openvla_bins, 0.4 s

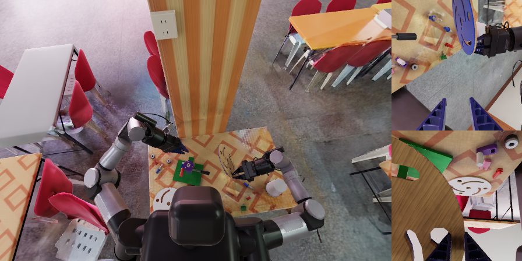R 223 271 1047, -70 42 57, 21 89 -40, 15. L -54 109 904, 74 39 55, 67 -38 -63, 28. Camera 1314, -2 -48 -88

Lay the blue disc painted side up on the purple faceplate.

116 126 116 124 116 138 0 131 124 124 117 131 120 68
